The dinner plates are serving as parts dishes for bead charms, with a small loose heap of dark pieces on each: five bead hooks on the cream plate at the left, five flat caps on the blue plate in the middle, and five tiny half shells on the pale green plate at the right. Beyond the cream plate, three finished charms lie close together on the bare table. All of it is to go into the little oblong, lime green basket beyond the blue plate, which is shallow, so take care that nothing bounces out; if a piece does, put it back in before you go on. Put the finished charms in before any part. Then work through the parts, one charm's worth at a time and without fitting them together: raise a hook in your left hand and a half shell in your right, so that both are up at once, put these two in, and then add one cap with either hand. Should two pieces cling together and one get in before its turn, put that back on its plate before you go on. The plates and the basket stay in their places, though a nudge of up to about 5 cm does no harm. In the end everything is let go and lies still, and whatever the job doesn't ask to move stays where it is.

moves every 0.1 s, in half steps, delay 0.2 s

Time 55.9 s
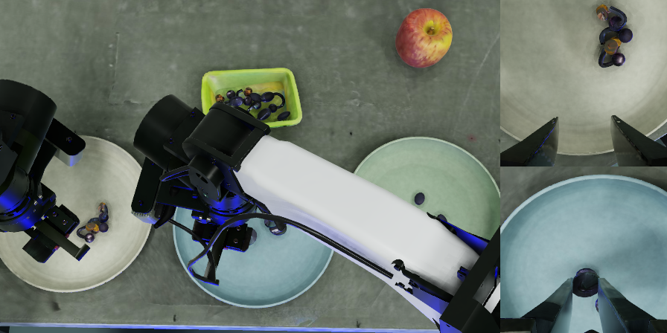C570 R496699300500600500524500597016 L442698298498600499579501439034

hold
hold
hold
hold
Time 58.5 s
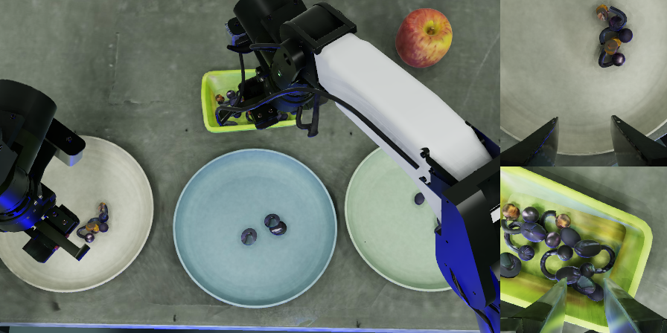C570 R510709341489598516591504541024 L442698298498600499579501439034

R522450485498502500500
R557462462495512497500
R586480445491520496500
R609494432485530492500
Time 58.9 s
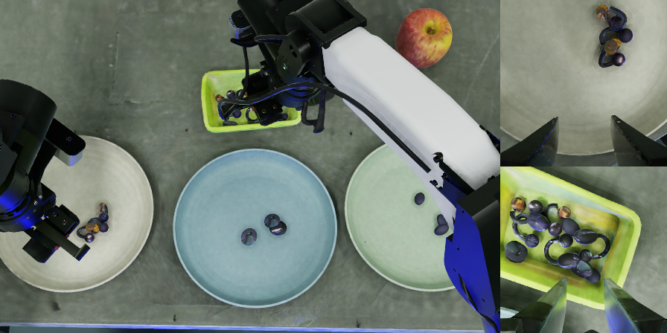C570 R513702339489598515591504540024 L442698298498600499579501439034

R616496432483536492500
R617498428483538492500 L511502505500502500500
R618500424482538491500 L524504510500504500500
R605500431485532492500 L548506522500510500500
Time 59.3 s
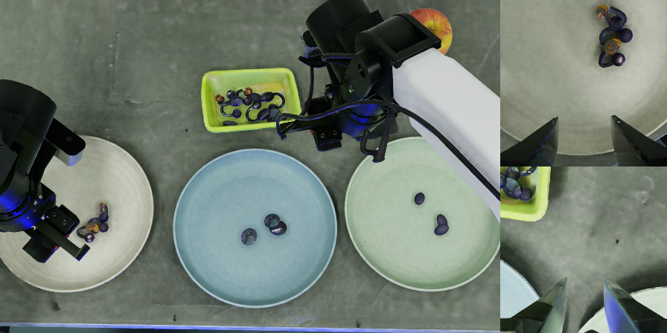C570 R532701326495600507598504522024 L442698298498600499579501439034

R593498439489524495500 L569510529500514500500
R566498457495514497500 L560508525500510500500
R543498469497506497500 L541506518500504500500
R520498484 L518502509
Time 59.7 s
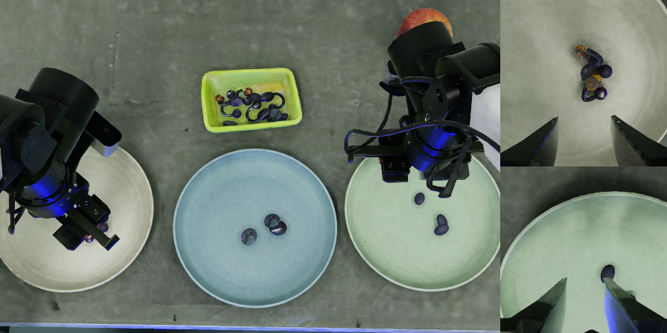C570 R553701313499600499600501501024 L453700303497600499573501432034

R510496494 L508502502
R505496497
R505496497
R505498497
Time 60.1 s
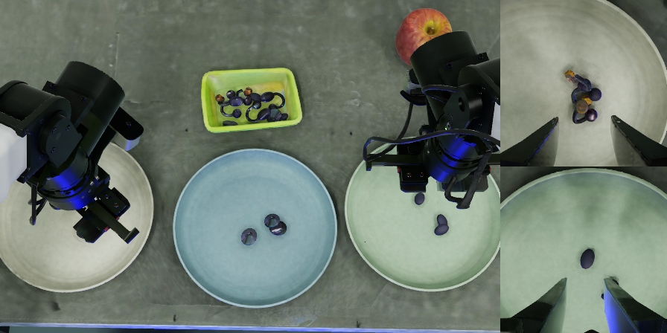C570 R555701312499600498600501500024 L455700304497600499573501432034

R505498497
R505498497
hold
hold
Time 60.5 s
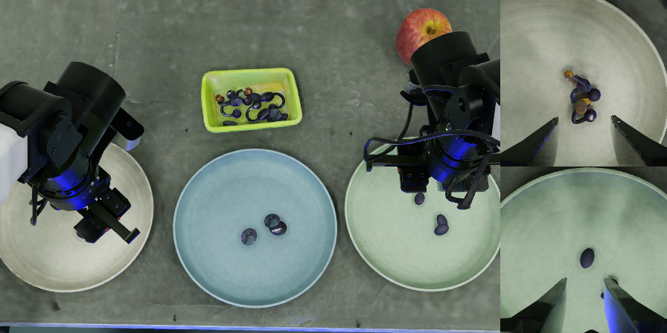C570 R555701312499600499600501500024 L455700304497600499574501432034

hold
hold
R500514500 L491514494
R500528500 L485526486
R500552502 L480548483
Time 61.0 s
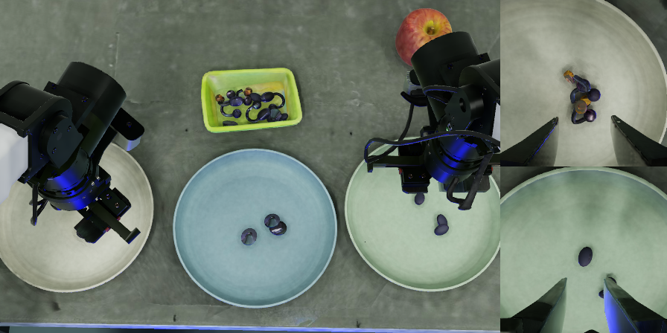C570 R555701311500600498600500501024 L455701304497600499574501432034

R499568506 L481564485
R499556506 L489554493
R498536508 L499536504
R498516508504500501490 L502516509504502499490
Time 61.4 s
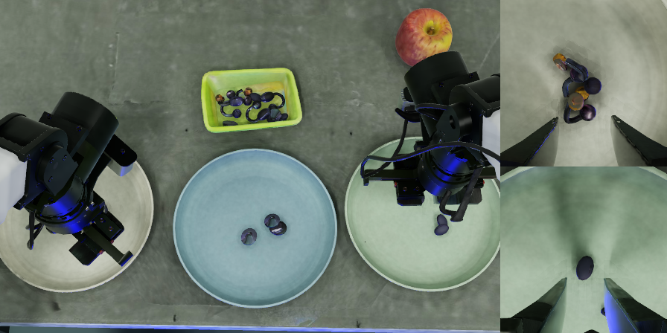C570 R555712310500600497600500501024 L451711299497600497574501432034

R499508506502500500490 L501506504502502499490
R499504504500500500480 L499502504502502499481
R499502504500500500485 L497502503502502500486
R499488504500500500493 L497488503502502500492
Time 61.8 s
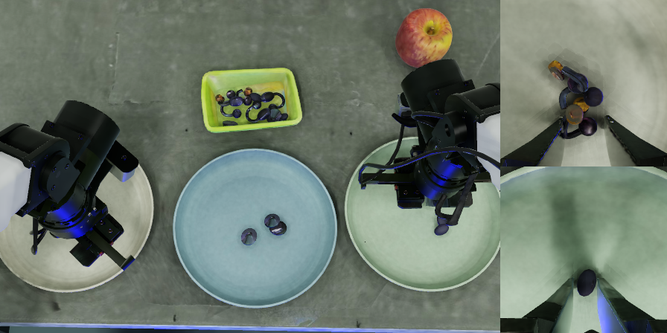C570 R555713311500600498600500501008 L452713300498600498573500432020

R499474504500500500493 L497472503501500502493
R500440502500500500493 L498440500500500500493
R500416500 L497416495498500500493
R500424498 L498428493
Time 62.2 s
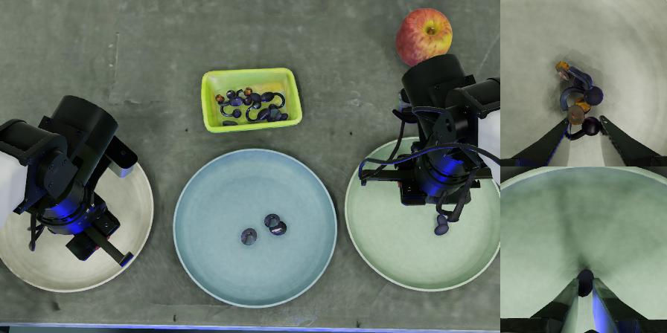C570 R555710311500600498600500501008 L452709301498600500573502432019

R501448494 L497450489
R502476492 L497478489
R501490496 L499490494
L501498496
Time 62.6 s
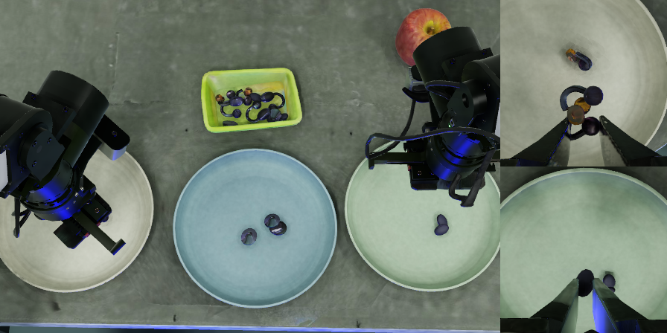C570 R555698311500600499600500501008 L452698301497600500573502432019

L501498496
hold
hold
hold
hold
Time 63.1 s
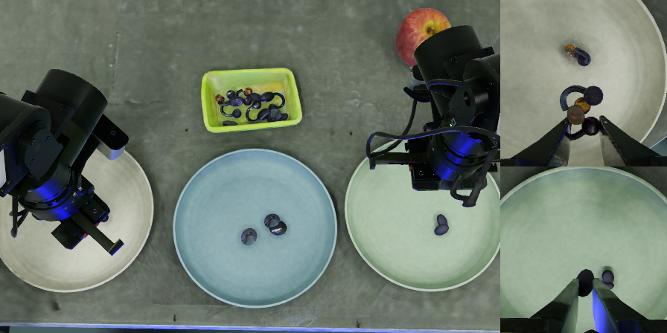C570 R555698311500600498600500501008 L451697301497600499573502432019

hold
hold
hold
hold
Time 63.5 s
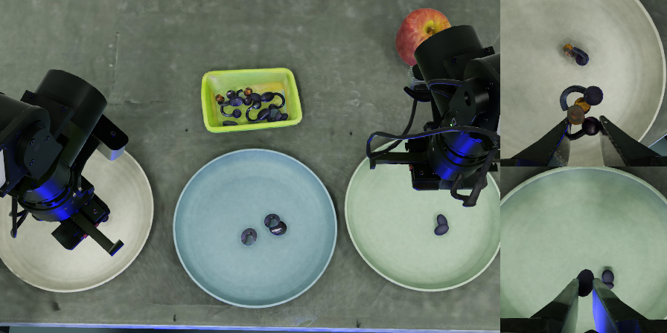C570 R555697311500600498600500501008 L452697300498600499573501432019

L492516500
L484530498
L477560501
L475580502
L484566504
L498542510
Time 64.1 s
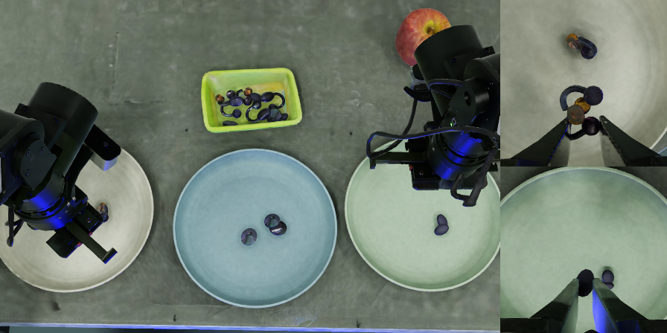C570 R555697311500600498600500501008 L447707299497600497574500432019

L503518511504502499514
L501510504502502500511
L500490502502502500507
L500478502
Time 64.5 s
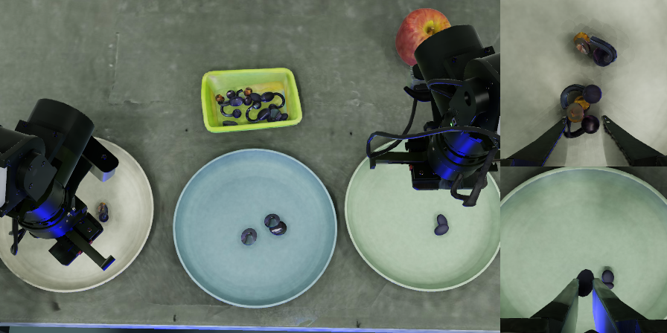C570 R555697311500600498600500501008 L447712300498600499574501432029

L503458503500488500494
L505450503500478502494
L515460508500450502500
L524476512498430501500
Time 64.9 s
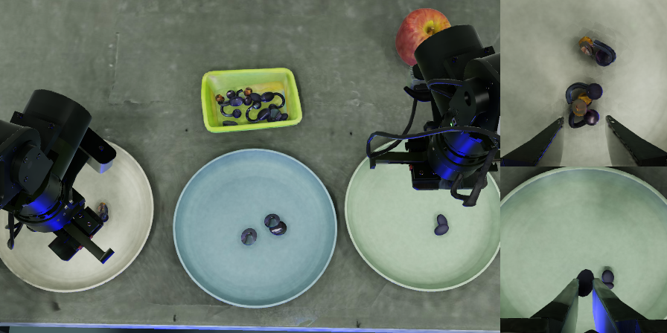C570 R555697311500600498600500501008 L447706301498600500576501435026

L527488517498418501500
L528490521498414501500
L526494519500430502500
L523494516500448502500
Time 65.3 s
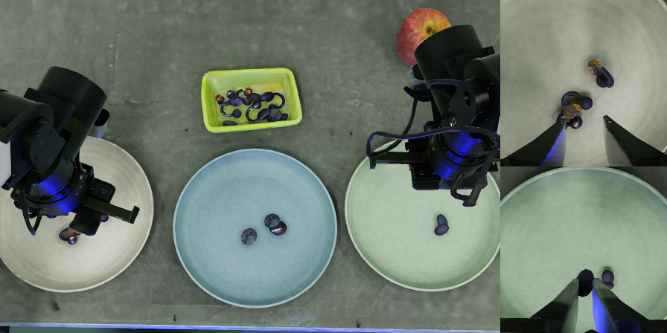C570 R555697311500600498600500501008 L453701305498600498597502476024

L513498507500472502500
L503500503500488502500
hold
hold
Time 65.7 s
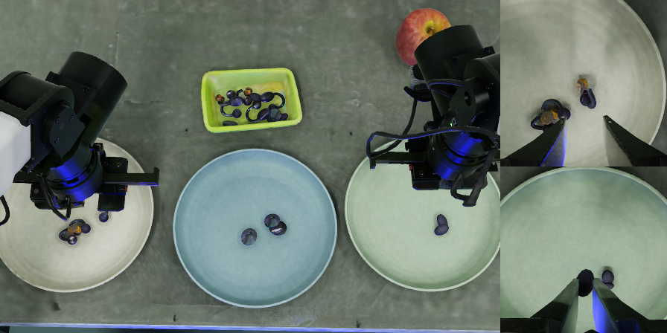C570 R555697311500600498600500501008 L456700307499600498600501497024

hold
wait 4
L500514500
L503528497
L505552497
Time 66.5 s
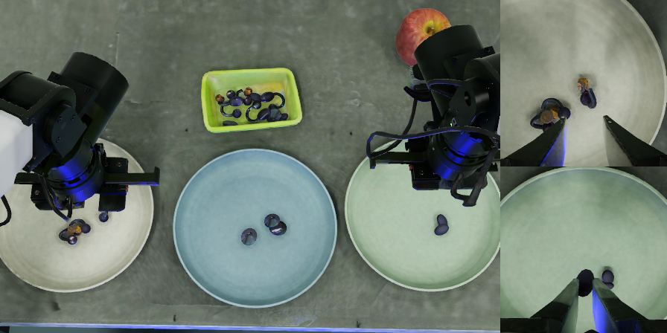C570 R555697311500600498600500501008 L456701306498600497600502498024

L508566502
L505554505
L504534507
L502514507504500499491
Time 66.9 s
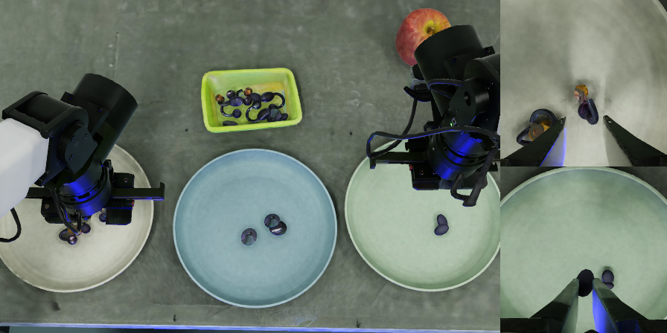C570 R555697311500600498600500501008 L457712305497600496600503498024

L501506504502500499491
L499504504502498500486
L498502501502498500490
L496488501501500502494
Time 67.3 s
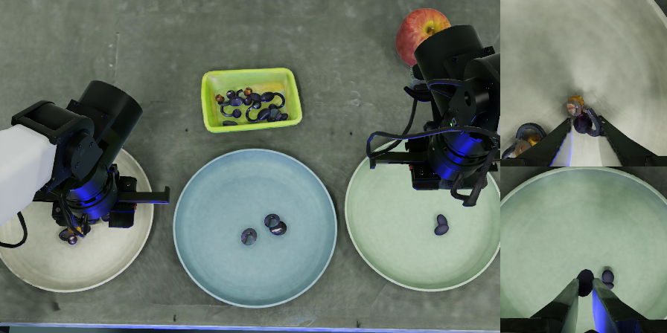C570 R555697311500600498600500501008 L458713305499600497600501497015

L495474503500500502494
L498440501500500500494
L500416498
L499426496
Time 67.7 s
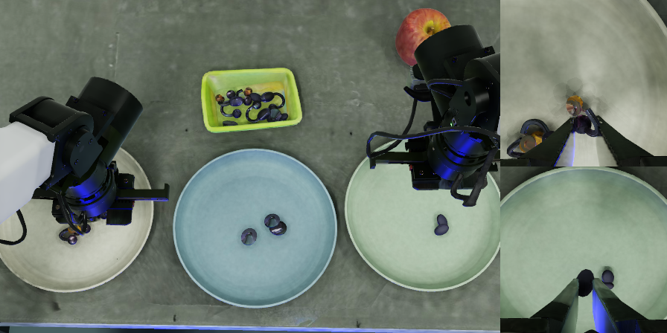C570 R555697311500600498600500501008 L458710306498600498600502498013

L498450493
L496476491
L499490496
L500496498
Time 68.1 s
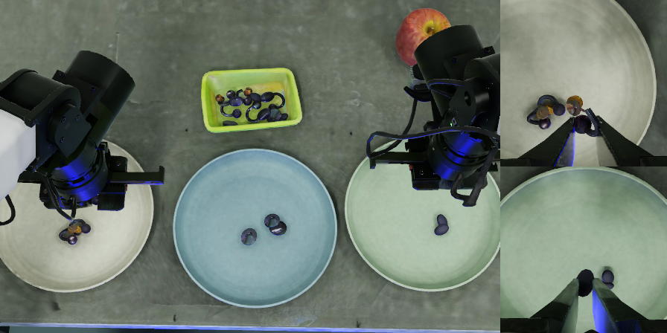C570 R555697311500600498600500501008 L458698306498600498600502498013

hold
hold
hold
hold
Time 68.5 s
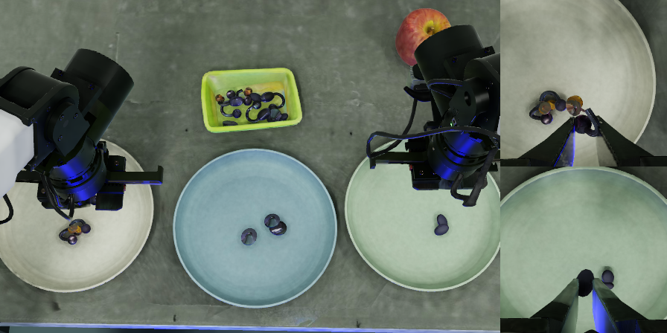C570 R555697311500600498600500501008 L458697306498600498600502498013

L514500510500502500490
L528502519500504498490
L559504545505512497490
L587506565509520496490
L611508583514530493490
L618508591516538494490
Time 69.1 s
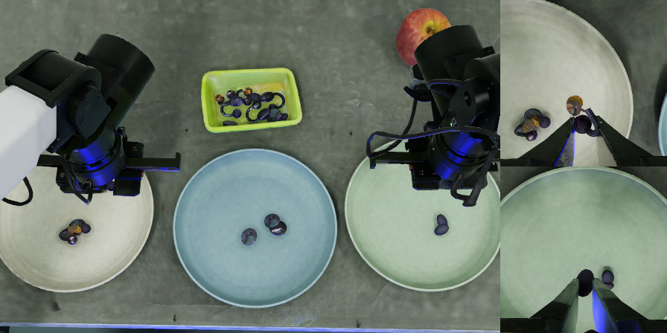C570 R555697311500600498600500501008 L465697312499600499600501494013

L621508596518542492490
L621508594518542494490
L618510591516538496490
L614514588513534497490
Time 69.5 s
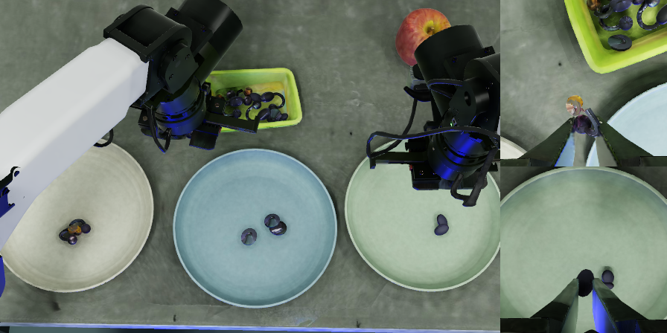C570 R555697311500600498600500501008 L487699330505599509596498472013

L585532564506522499490
L557550543501510502490
L524554518
L507550506
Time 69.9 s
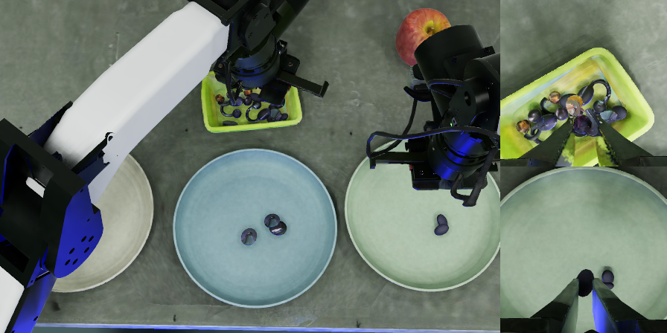C570 R555697311500600498600500501008 L507702345511598516590497456013

L503530503500502500514
L505514505502502499509
L505490505502502499506
L503472503
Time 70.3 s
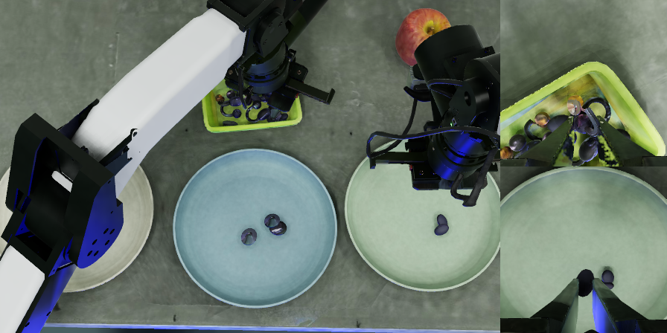C570 R555697311500600498600500501008 L509710346509599514590498455018

L485460492
L465462475497504503500
R485500509502498500493 L429472452495510505512
R471500516 L403484435495516505512
